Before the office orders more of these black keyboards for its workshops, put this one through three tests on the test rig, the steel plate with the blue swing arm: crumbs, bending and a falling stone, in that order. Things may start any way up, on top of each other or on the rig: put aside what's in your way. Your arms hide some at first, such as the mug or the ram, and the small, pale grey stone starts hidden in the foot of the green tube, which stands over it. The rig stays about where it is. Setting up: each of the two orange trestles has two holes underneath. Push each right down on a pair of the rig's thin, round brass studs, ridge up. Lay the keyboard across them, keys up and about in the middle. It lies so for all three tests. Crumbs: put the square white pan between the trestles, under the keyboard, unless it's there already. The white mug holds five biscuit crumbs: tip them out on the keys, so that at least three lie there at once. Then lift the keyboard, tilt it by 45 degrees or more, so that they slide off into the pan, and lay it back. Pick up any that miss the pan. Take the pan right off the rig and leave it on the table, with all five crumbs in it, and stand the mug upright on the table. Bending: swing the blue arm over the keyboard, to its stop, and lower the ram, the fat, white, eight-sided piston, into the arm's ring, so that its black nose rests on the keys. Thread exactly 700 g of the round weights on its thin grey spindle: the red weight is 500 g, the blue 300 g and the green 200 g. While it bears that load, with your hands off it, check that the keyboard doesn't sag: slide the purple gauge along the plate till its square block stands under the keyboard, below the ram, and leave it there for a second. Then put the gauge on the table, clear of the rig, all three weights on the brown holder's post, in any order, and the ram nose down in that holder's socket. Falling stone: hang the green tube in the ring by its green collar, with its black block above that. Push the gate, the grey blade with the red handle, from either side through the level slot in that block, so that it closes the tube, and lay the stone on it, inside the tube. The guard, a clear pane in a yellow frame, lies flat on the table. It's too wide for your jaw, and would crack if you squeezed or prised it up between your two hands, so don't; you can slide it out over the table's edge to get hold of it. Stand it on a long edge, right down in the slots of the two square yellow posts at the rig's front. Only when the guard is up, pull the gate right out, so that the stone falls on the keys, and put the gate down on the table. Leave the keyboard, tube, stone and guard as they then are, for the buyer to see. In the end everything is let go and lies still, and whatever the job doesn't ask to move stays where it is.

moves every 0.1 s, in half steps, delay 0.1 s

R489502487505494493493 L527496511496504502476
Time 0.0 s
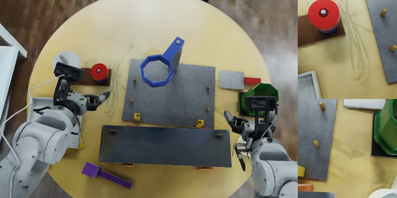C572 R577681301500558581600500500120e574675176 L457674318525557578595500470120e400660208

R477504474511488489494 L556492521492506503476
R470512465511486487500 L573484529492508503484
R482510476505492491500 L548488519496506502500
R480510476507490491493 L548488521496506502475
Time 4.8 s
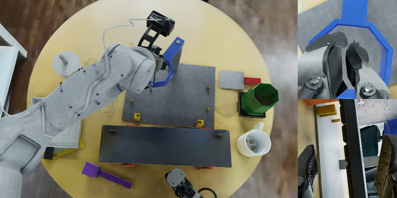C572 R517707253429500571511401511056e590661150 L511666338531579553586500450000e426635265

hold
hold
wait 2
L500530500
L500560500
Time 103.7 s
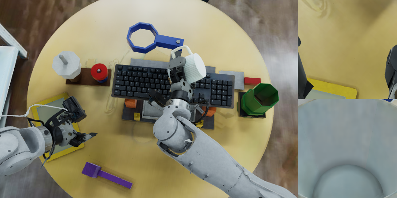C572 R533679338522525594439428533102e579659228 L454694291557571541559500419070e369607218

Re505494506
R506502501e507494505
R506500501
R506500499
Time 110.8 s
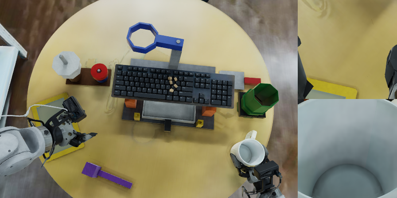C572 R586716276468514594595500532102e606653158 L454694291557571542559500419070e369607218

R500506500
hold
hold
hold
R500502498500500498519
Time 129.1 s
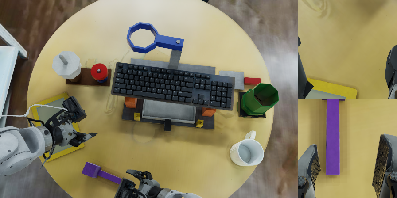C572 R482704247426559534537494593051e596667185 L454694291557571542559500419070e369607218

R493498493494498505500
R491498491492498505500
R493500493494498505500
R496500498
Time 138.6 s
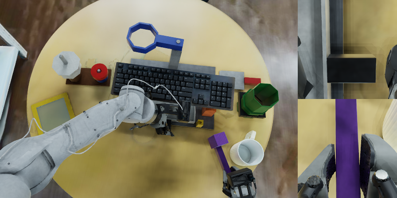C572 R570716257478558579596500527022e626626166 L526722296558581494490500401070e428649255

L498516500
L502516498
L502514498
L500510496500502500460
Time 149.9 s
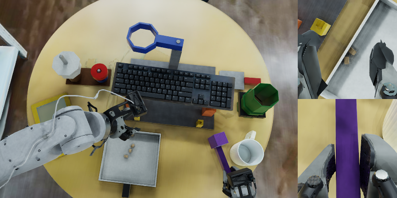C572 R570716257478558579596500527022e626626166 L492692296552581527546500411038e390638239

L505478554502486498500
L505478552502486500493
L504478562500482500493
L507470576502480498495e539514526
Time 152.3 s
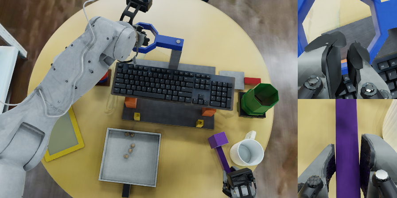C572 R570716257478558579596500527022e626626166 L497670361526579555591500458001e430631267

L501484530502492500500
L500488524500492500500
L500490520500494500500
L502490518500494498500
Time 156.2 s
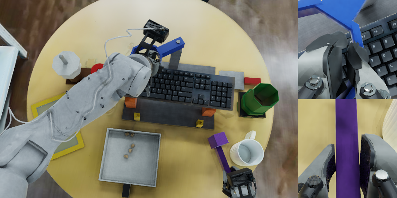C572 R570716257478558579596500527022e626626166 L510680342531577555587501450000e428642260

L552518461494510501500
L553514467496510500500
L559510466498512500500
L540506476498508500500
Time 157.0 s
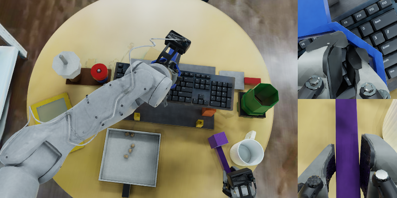C572 R570716257478558579596500527022e626626166 L524682334534579551583500444000e436643261

L525502492
L525502492
L523502492
L525502492
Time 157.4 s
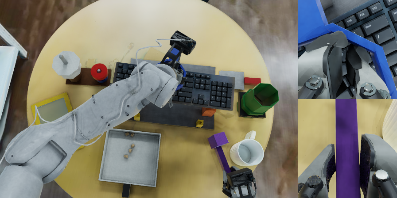C572 R570716257478558579596500527022e626626166 L527682334534579551583500444000e439642261

L519502492
L513502491
L509504493
L507504493
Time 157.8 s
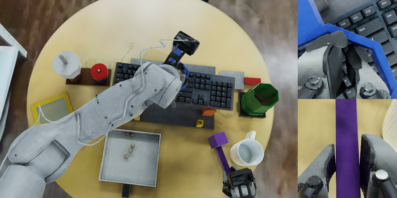C572 R570716257478558579596500527022e626626166 L529682334534579551583500444000e440642262

L507502493
L507502493
L507504493
L507504493
L507502493
L509502493
L512504495
L514504495
L516502494
L514502495
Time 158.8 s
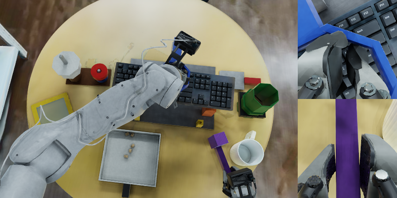C572 R570716257478558579596500527022e626626166 L530682334534579551583500444000e441642262

L514504495500500500500
L514504495
L514502495
L500500500
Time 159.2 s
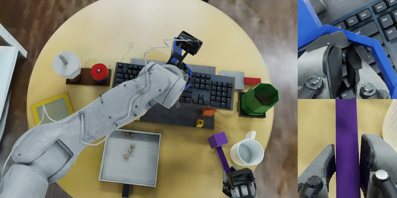C572 R570716257478558579596500527022e626626166 L531682334534579551583500445000e442642262

L500500500500500500500
L500500498
hold
L492494499
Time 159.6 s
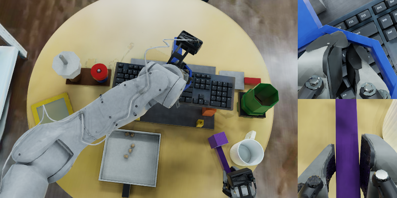C572 R570716257478558579596500527022e626626166 L531681334534579551583500444000e442641262

L484486500
L486458501
L494434501
L500420502
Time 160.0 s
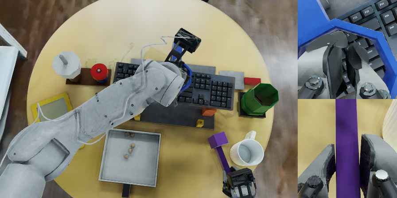C572 R570716257478558579596500527022e626626166 L529674333534579551583500444000e441639263

L500420502
L498452502
L500482502
hold
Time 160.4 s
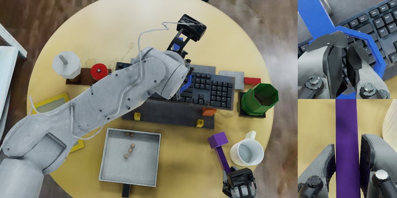C572 R570716257478558579596500527022e626626166 L530664334534578552583500444000e441635266

L498504500
L498504500
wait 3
L470504505502496500514
L441506510506492497508
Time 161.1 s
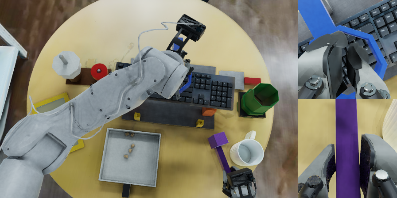C572 R570716257478558579596500527022e626626166 L529664334534579552583500445001e439635266

L423508513508488497506
L450506507506492497500
L452506507504494498500
L438506508506492497500e445500489
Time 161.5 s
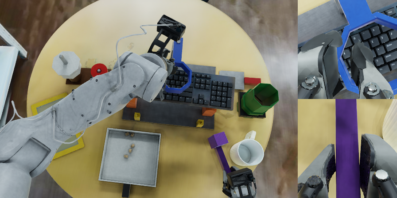C572 R570716257478558579596500527022e626626166 L516665336532576557586501450008e429638263

L423508513508488499500e434500484
L450506507506492499500
L452508505504494500510
L439506510506492497510
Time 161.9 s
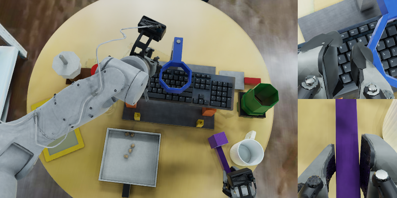C572 R570716257478558579596500527022e626626166 L505666338529573562589502455009e420638261

L423508513508488497507
L450506505504492498500
L450506505504492498506
L441504510508490497506
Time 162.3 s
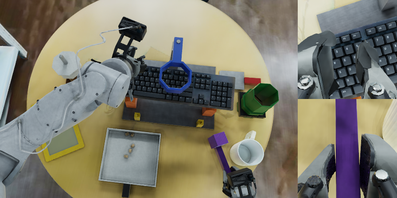C572 R570716257478558579596500527022e626626166 L494667340526570566592502461018e412640256

L423510511508488499500
L450508505504494500500
L450506507504494498506
L439504510506492497506
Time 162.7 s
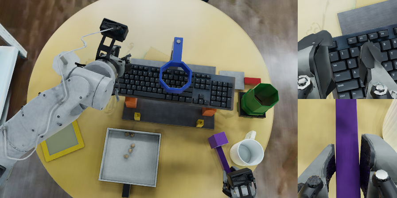C572 R570716257478558579596500527022e626626166 L481668342523567571594503467024e404640251

L423508511506488499500
L450506505504492500500
L450506505506492497506
L438506508508492497506
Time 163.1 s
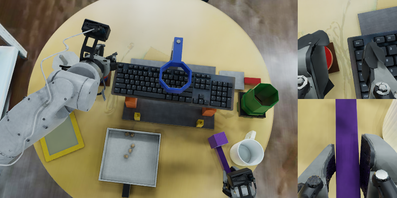C572 R570716257478558579596500527022e626626166 L470669343519564574596503472028e398640246

L423510511506488497500
L450508507504492498500
L450506507504494500506
L438508508506492499506
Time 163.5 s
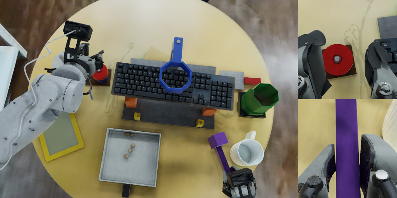C572 R570716257478558579596500527022e626626166 L459670345516560578598502479034e393640240

L423508511508488499500
L448508505504492498500
L448508505504494498507
L438506508506492499507
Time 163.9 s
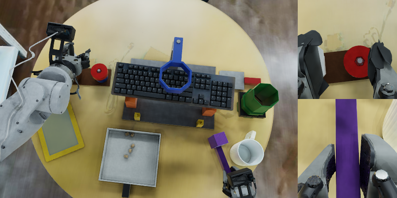C572 R570716257478558579596500527022e626626166 L447671347512557581599501485039e389640235

L427510509506488499500e485504469
L448508507504492500500e494508476
L456508506504494500506
L462504506504496498506
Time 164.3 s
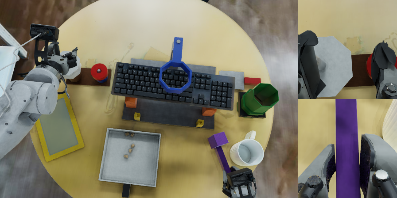C572 R570716257478558579596500527022e626626166 L436672349507554584600501491046e386640231

L462504504502494498500
L468502503
L474502502502496500500
L478502504
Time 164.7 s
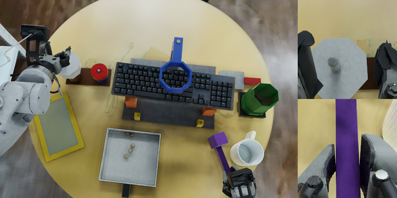C572 R570716257478558579596500527022e626626166 L429673350505552585600500494050e385639228

L482504502502498500500
L484502502
L484504502502498500500
L484502504
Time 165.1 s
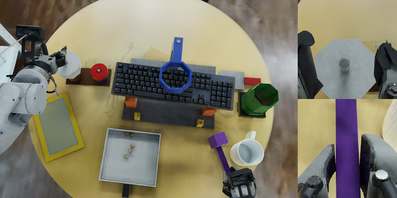C572 R570716257478558579596500527022e626626166 L426673350504551586600500495050e384639227

L488502501
L494500501
hold
hold
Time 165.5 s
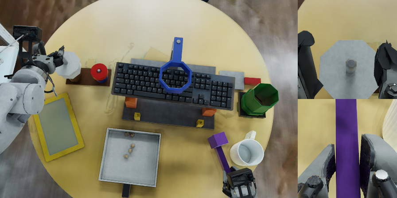C572 R570716257478558579596500527022e626626166 L424674350504551586600500496050e384640227

hold
L501528508
L502554516
L505558512
L505544510
L505536512502500500500
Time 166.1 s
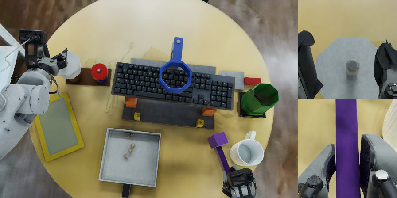C572 R570716257478558579596500527022e626626166 L424683353504551586600500496050e387643228

L505534510
L505526506
L503520506
L505518506
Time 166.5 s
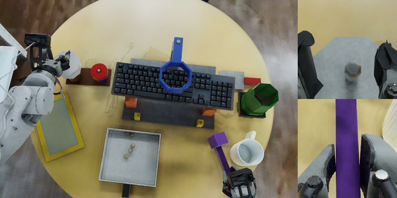C572 R570716257478558579596500527022e626626166 L424688354504550586600500496050e389645228

L505516506
L505514506
L502512504
L504514504
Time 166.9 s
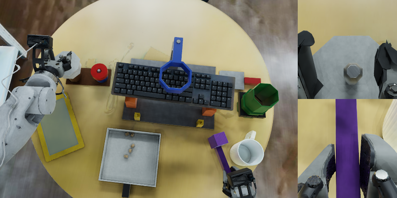C572 R570716257478558579596500527022e626626166 L425691355503550586600500496050e391647229

L504510504
L504504502500500500460
L504498502500500500460
L504498502500500500462
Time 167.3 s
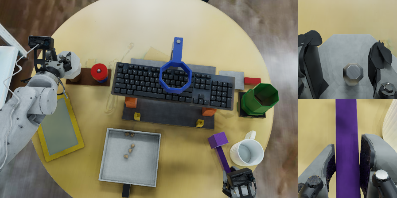C572 R570716257478558579596500527022e626626166 L425693356504550586600500496019e392647229

L502500500500500500482
L502500500500500500487
L502500500500500500487
L500500500500500500487
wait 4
L500480504
L501460508
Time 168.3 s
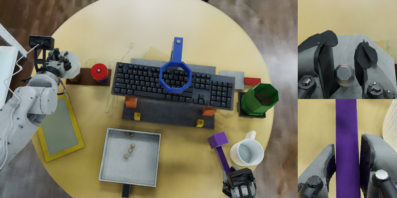C572 R570716257478558579596500527022e626626166 L425693355504551586600500496015e391647229

L499434510
L499416510
L501408508
L505406506
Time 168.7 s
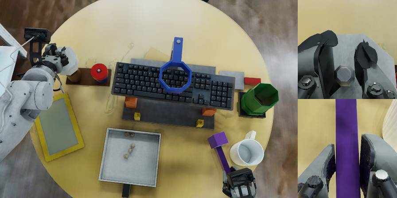C572 R570716257478558579596500527022e626626166 L425683356504552585600500496015e389644231

L530424499506508499490
L554442495506514499490
L563458490502516500490
L565458490502516502490
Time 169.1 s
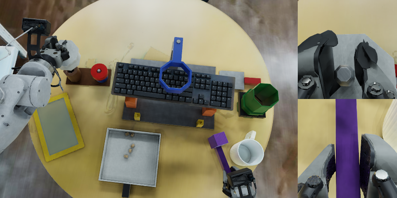C572 R570716257478558579596500527022e626626166 L432672354509552585600499490015e387641232

L567458490504516502490
L569460489504516500490
L571462487504518500490
L571460487504518500490
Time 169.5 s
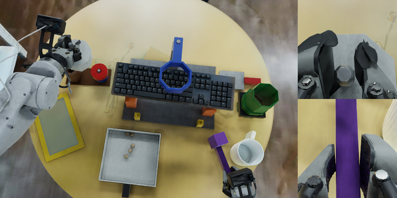C572 R570716257478558579596500527022e626626166 L447665351519552584598500478015e389640235

L571460487504516500490e518510516
L571460489504516500490e522510518
L573460489502516498490
L569458489504516498490
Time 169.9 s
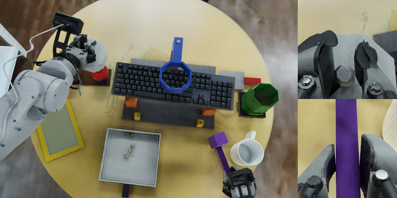C572 R570716257478558579596500527022e626626166 L459661348527552581595500469015e392641238

L571460487504518500490
L569462487504518500490
L571460487504516500490
L571460487504516500490
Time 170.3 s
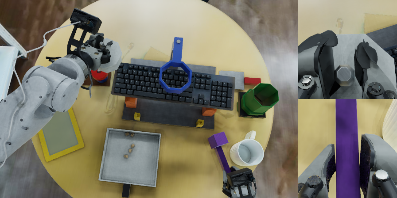C572 R570716257478558579596500527022e626626166 L475655345537552577590500457015e396641243

L573460487504518498490
L569460487502516498490
L569462487502516498490
L571460487504516500490
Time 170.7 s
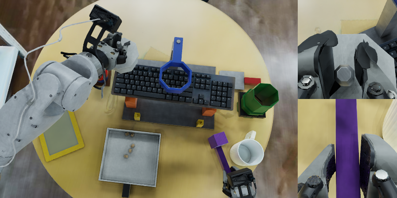C572 R570716257478558579596500527022e626626166 L489649341546551573585500447015e401641248

L569462487502516500490
L569462487502516500490
L569462487504516498490
L571462485504516498490e543500526
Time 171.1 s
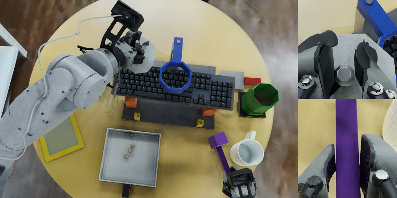C572 R570716257478558579596500527022e626626166 L501644339553551568579500439015e407640253

L571464485502516498490e547498526
L571462487502516498490
L567462488502516500490
L571478485502518500490
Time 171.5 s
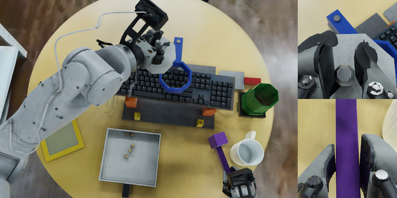C572 R570716257478558579596500527022e626626166 L516638335561552560571500429015e417640259

L573492485502518498490
L565502488502514498490
L538526494502508498490
L514544499
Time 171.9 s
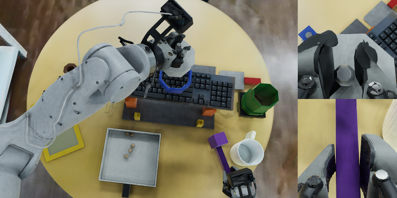C572 R570716257478558579596500527022e626626166 L528640332567550555563500422015e423640261

L502554500
L502544500
L500522502
L500518502
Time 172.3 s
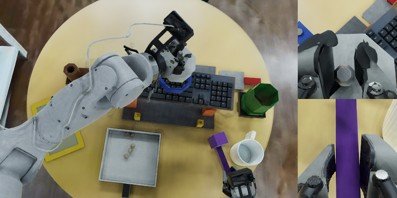C572 R570716257478558579596500527022e626626166 L528649332567551554563500422015e423643259

L500516502
L498518502
L498512502
L498510502
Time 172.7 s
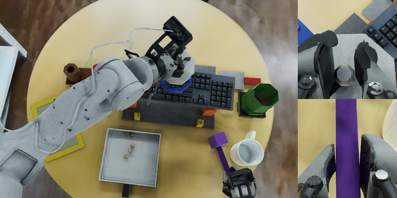C572 R570716257478558579596500527022e626626166 L529653332567551554563500422015e422644258

L500510502
L500510502
L500510502
L500504502
